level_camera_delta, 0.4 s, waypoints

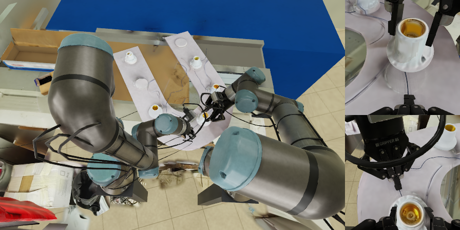R 184 847 433, -48 87 -12, -25 0 97, 44. L 114 911 390, 41 86 29, 58 0 -82, 1. Camera 942, 2 89 46, 100 -2 0

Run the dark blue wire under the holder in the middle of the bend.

R486517495499501500459 L502500498499502500499
